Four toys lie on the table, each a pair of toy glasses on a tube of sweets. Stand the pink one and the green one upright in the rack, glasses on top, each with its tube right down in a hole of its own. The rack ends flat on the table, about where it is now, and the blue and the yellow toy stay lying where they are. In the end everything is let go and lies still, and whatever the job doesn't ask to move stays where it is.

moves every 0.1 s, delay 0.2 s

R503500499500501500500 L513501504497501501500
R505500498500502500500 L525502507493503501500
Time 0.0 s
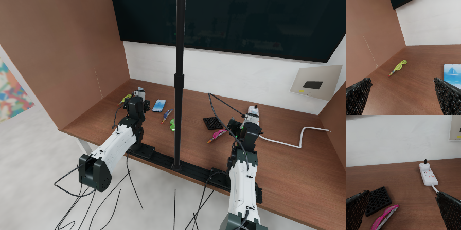C539 R582627388531508595594509468091 L444621434472503596590534526092

R510500496500505500500 L539507508486503503500
R515500494500507500500 L543499506486501503500
R520500491500510500500 L546492503487500501492
R523500489500511500500 L545492500487498500492
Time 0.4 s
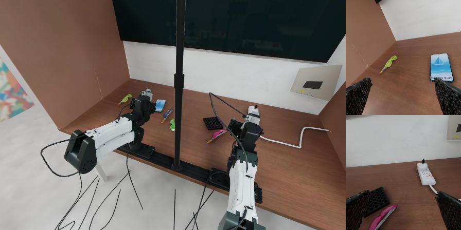C539 R585627388536509593593508464091 L459626437483518597589544507092

R525499488500512500500 L544492499488498497491
R526498486501513499500 L547491499489499494494
R523498486501512499500 L548493498488500493492
R522497485501512499500 L550496497487501493495
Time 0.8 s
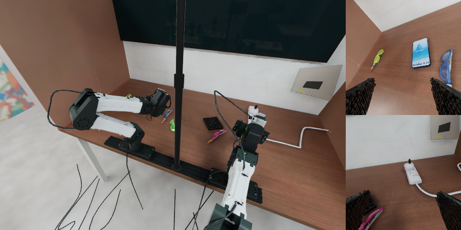C539 R594628384549510586586508450091 L474628434484540590583555490079

R520496486501511499500 L551500494485503493493
R518496486501510499500 L552503492483504493495
R513496490501507499500 L552505490481505494493
R509496493501505499500 L553506488480506496495
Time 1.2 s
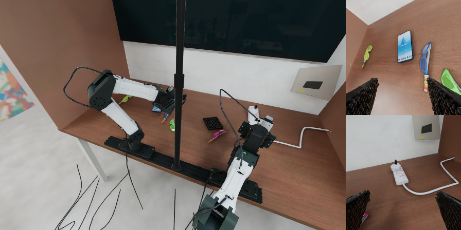C539 R601628380560510579579508439091 L488630432486557581580555476070

R504496496501503499500 L552509486479507498493
R502496498 L551510484478507498495
R501496499 L550511483478507499494
R501496499 L550511481478508499495
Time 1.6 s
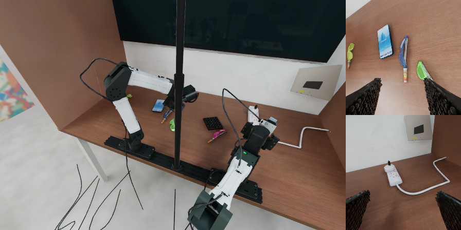C539 R603628378563510577576508436091 L502633428489574567576549458061

R502496499 L550513479477508500493
R502496498 L550514478477509501495
R502496499 L550515476476509501493
R501496499 L550515474476510502495
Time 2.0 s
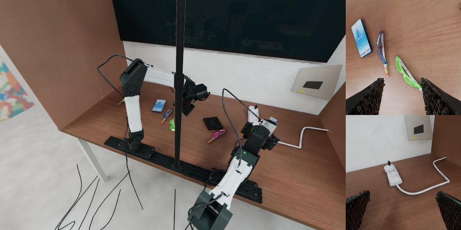C539 R603628378563510577576508436091 L516636423490587548571540442053

R501496499 L550516472476510502492
R500497500 L551518470476510502494
R500497500 L551520467476510502495
R500497500 L552522464476510502500
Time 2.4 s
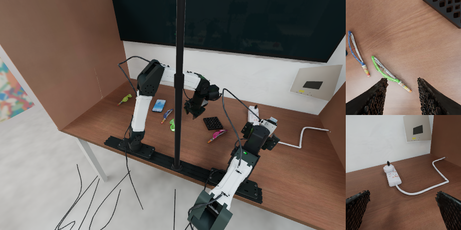C539 R603628378564510576576508435091 L530641416489596526564527428043

R500497500 L552524461476510501500
R500497500 L551526459476509501500
R500498500 L544525460480508501500
R499498500 L538523463483506501500
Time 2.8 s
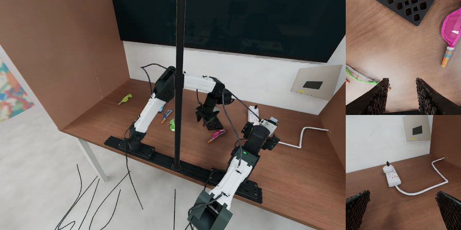C539 R603628378564509576575508435091 L545648406485599505556512418041

R499498501 L528518469489504500500
R499498501 L522515475493502499500
L513509484496501499500
L508506490
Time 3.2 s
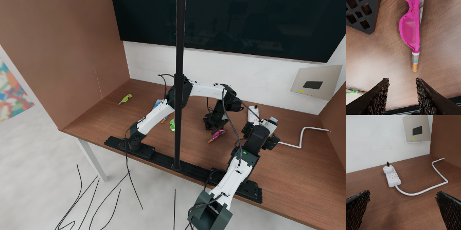C539 R603627378564509576575508435091 L554654397484598493551502414041

L505504494
L505504496
L505504496
L504505496
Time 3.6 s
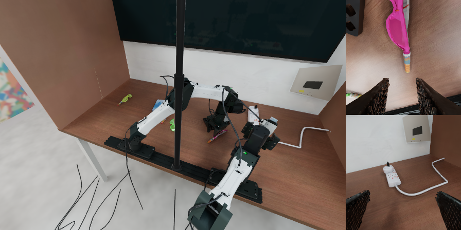C539 R603627378564509576575508435091 L555654395484598492551501414041

L502505496
L501503497
L501501498
hold
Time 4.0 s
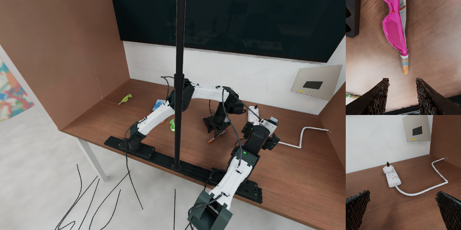C539 R603627378565509576575508435091 L556655394484598491551500414041

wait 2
L502505501500499500500
L503510502500497500500
L503516502500495500495
L502518502500494500495
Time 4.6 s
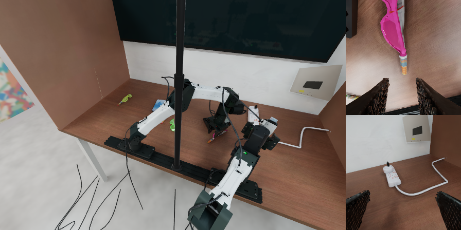C539 R603627378564509576575508435091 L556656394484598491552500414041

L499516502500494501500
L494517501500496503495
L493518501499497503495
L493518501499498503500
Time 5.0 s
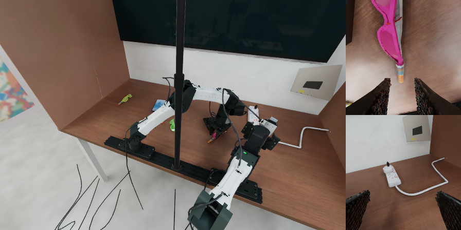C539 R603627378564509576575508435091 L559659394487599491556499417034

L492516501499499504500
L492516502499499504500
L492517502500499503500
L493514502
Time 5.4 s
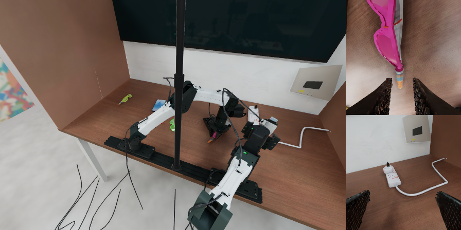C539 R603627378565509576575508435091 L558662394486599490556500417032

L491511502500499503500
L492508502
L493507502
L493507502
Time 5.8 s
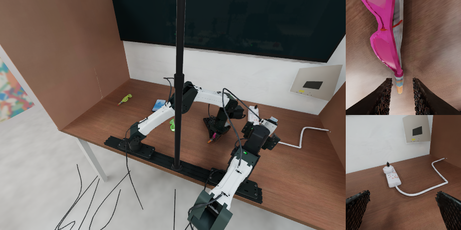C539 R603627378565509576575508435091 L559664394487599490557500418032

L493507502
L494506502
L496503502
L498502502
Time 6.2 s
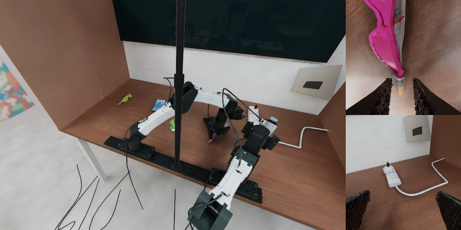C539 R603627378565509576575508435091 L557665394485598490557500418032

hold
hold
hold
L500500500500500500468
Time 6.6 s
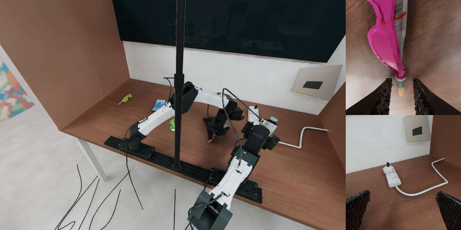C539 R603627378565509576575508435091 L557666394485598490557500418032

L500500500500500500468
L500500500500500500490
L500500500500500500491
L500500500500500500491
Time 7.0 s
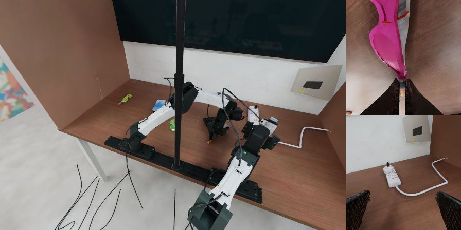C539 R603627378565509576575508435091 L557666394485598490557500418010

hold
L500488501502501496491
L501477503504502493491
L501468506508503487491
L503459510512504482491
L504454514515505478491
L504454517516506478491
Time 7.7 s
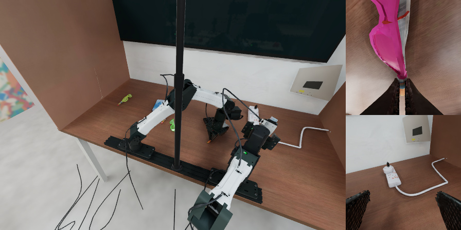C539 R603627378565509576575508435091 L557663395494600494556499417010

L502461518516506479491
L500466519516506481491
L499469520516506481491
L500470522516506481491
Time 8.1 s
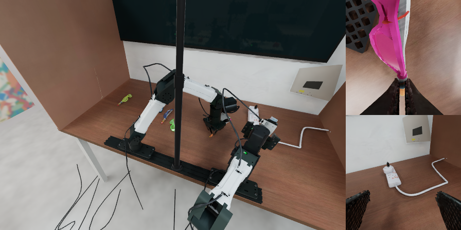C539 R603627378565509576575508435091 L559654399523597510551496414010

L499471524517506481491
L498472526517505481491
L498474527517505481491
L498475527517505481491
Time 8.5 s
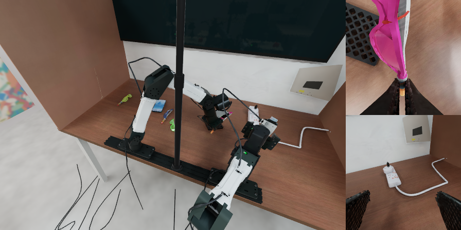C539 R603627378565509576575508435091 L560651404543588520547497412010

L498477527517505482491
L498479527516505483491
L500482528516505483491
L501483528516505482491
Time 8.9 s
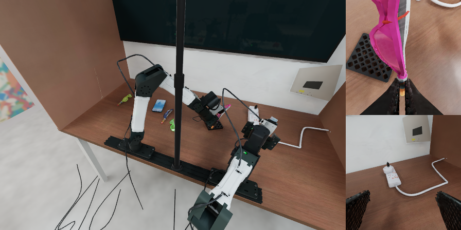C539 R603627378565509576575508435091 L562647412563571530543500410010

L502488527516506482491
L504494526515507483491
L506512517511507490491
L507528508507506496491
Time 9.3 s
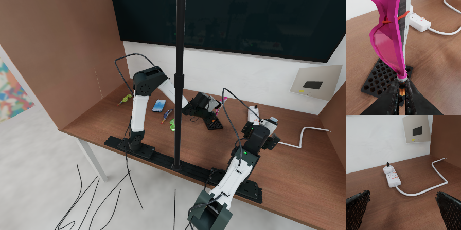C539 R603627378565509576575508435091 L564642422580545539542505409010

L508525497504505499491
L506517493503504500491
L505504494502503500491
L504498497502502500491
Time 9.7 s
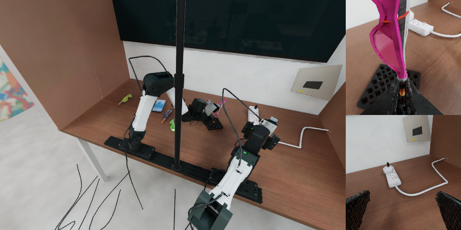C539 R603627378565509576575508435091 L566652425583541539540507408010

L504496496502502500491
L504496496502502500491
L504495497502502499491
L504496497502502499491
L503496497
L503496498
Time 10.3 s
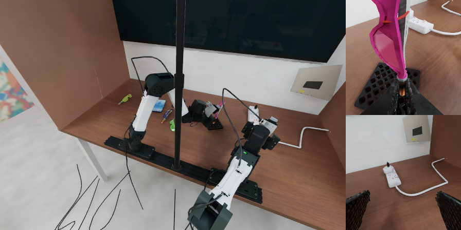C539 R603627378565509576575508435091 L566652424583541539539508408010

L502497499
L502497501
L501497500
L501498500
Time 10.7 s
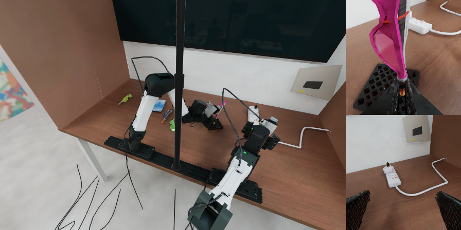C539 R603627378565509576575508435091 L566652424583540538538509408010

L501498500
L501498500
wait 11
L503501498500501500491
L505504495
L506505493500502500491
L506508494
L505510497
L504510498500501501491
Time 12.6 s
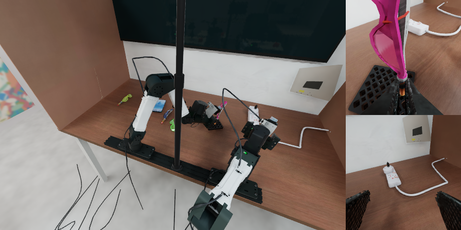C539 R603627378565509576575508435091 L568653421584539536536509407010

L504509499
L503508500
L503508501
L503509501
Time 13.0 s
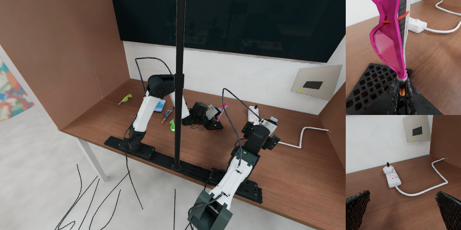C539 R603627378565509576575508435091 L568655420585540536535509407010

L502507502
L502505501
L502503502
L502503502
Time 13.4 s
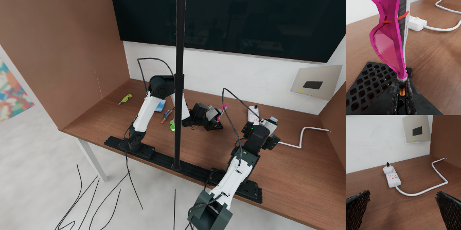C539 R603627378565509576575508435091 L568656420585540536535509407010

L502503502
L502503502
L501502501
hold
hold
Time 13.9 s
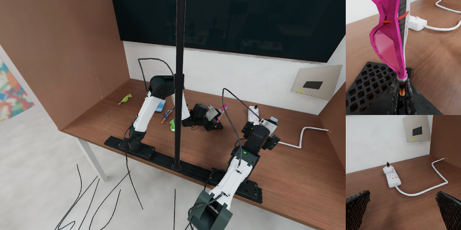C539 R603627378565509576575508435091 L569657420584540536535509407010

hold
L500502500
L500504500
L501504500
L501503500
L501503501
L501503500
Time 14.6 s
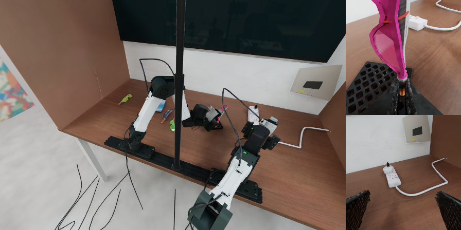C539 R603627378565509576575508435091 L569657421585540536535509407010

L501503500
hold
L500503500
L500504500501500499491
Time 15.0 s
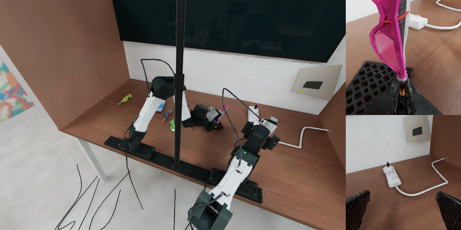C539 R603627378565509576575508435091 L569658421584540536535509407010

L499506500500500498491
L497508500500500498491
L496509499499500498491
L494511499499500498491
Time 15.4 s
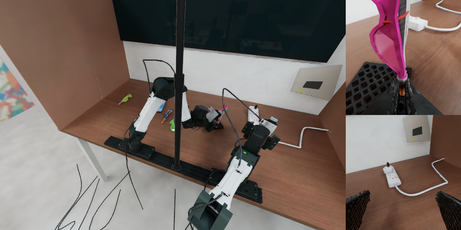C539 R603627378565509576575508435091 L570659421586536536535509407010

L492511499498500498491
L490513499497500498491
L488513499497499499491
L487515498497499499491
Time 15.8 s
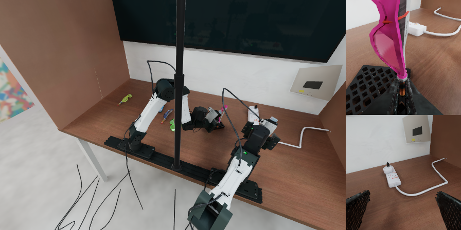C539 R603627378565509576575508435091 L572658421589529536535508407010

L487513498497499499491
L487512498497499500491
L488511498497500501491
L489509498497500502491
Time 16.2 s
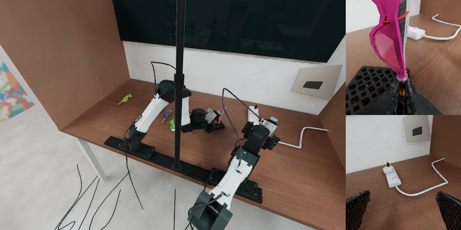C539 R603627378565509576575508435091 L571659421590524536536506407010

L489509498497500503491
L489509499497499503491
L489509499497499503491
L489509500497499503491
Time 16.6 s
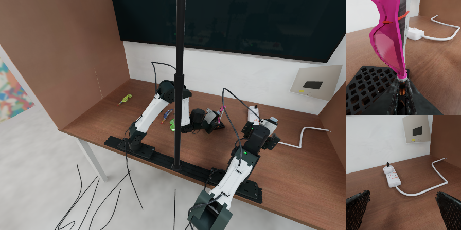C539 R603627378565509576575508435091 L571659420590524536535506407010

L489509500497499503491
L489508500497499503491
L492505501
L495501502
L495501502
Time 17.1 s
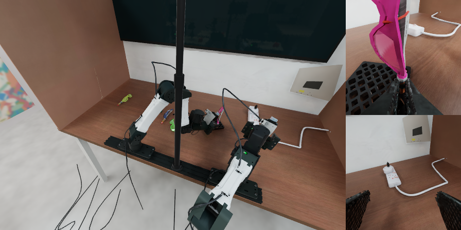C539 R603627378565509576575508435091 L570660420590526535535505406010

L496501502
L498501501
L499501501
hold
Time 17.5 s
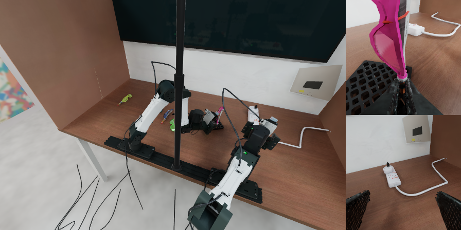C539 R603627378565509576575508435091 L569660420590527535535504407010

hold
L500500501500500500514
L500498500
L501498500500500500516
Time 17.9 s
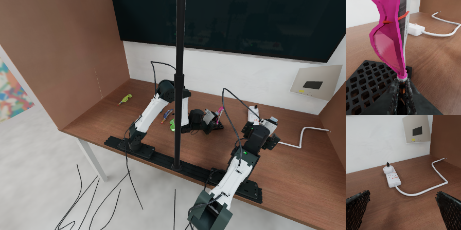C539 R603627378565509576575508435091 L568661420589528535535504407017

L504492500501500497506
L505490500501500497500
L505490500501500497500
L505490500502501497500
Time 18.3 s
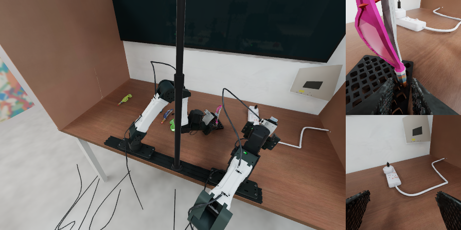C539 R603627378565509576575508435091 L567662420589530535535504407027

L505490500502501496500
L497486497502501496500
L489484494501500497500
L477482490498499500500
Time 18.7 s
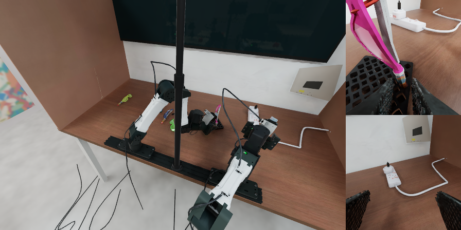C539 R603627378565509576575508435091 L567661420589528535536504407027

L471478489496497501500
L470479490491493504500
L472482492487489507500
L475484495485486507500
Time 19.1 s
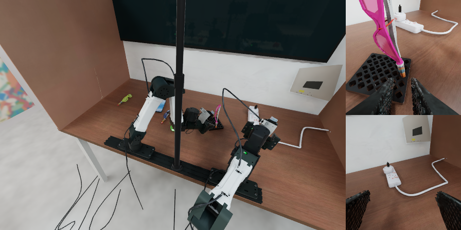C539 R603627378565509576575508435091 L558656416587534535537501407027

L477483495485484505500
L479486494484484505500
L479489495483484506500
L482488496483483506500
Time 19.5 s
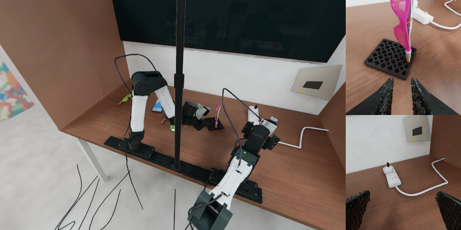C539 R603627378565509576575508435091 L548652414576552540551492414027

L488483498484483504500
L494477499486483501505
L495477499486484501505
L494480499486484503500
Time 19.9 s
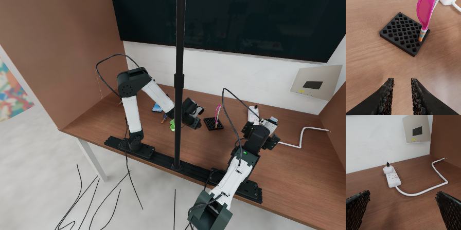C539 R603627378565509576575508435091 L537652412560570539566485426030

L494482499485484503500
L494483500485484503500
L494484499485484503500
L493486500484484503500
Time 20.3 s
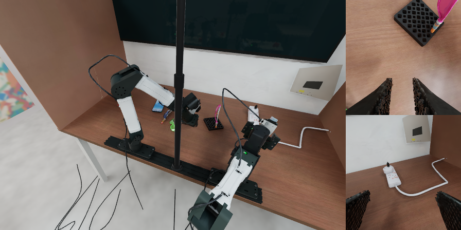C539 R603627378565509576575508435091 L529649409542585533580483443032

L493487499484484502500
L493489499483484503506
L492492497483484504506
L492495498483484504500
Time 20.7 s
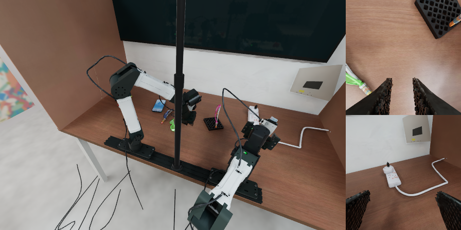C539 R603627378565509576575508435091 L523647408529592525589483458035

L490500497482485506500
L488503496482485507500
L489504496482485506500
L489507496482485506500
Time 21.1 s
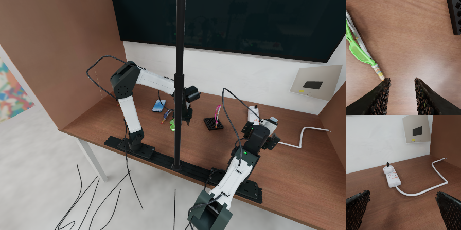C539 R603627378565509576575508435091 L515647407516598512596487476037

L488510496482485507500
L489516495482486507500
L489520495482486507500
L494521496486490505500
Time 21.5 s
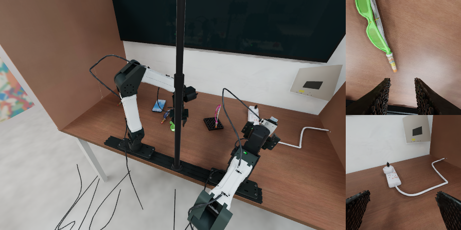C539 R603627378565509576575508435091 L509650406505600496600495494037

L498522497489493504500
L501515497493496502500
L501510497495498501500
L501506498497499500500
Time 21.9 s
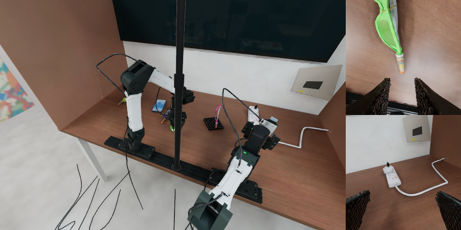C539 R603627378565509576575508435091 L506656405500599485600500503037

L501506498
L500506498
L499506498
L499505498
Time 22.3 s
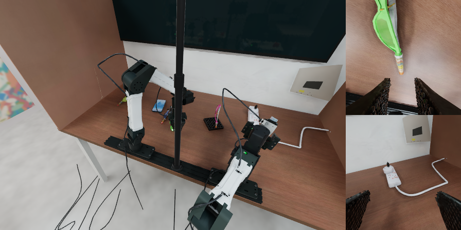C539 R603627378565509576575508435091 L507656405501599484600499504037

L499504498
L500502499
hold
hold
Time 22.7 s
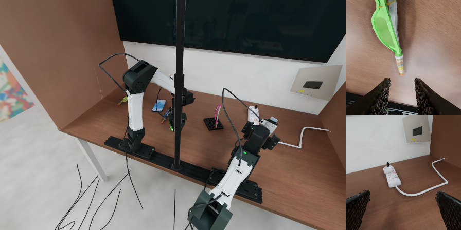C539 R603627378565509576575508435091 L507657405501598482600500504037

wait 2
L498506503500497501500
L496511507500494500500
L495510505500494501500
L495509502500495501495
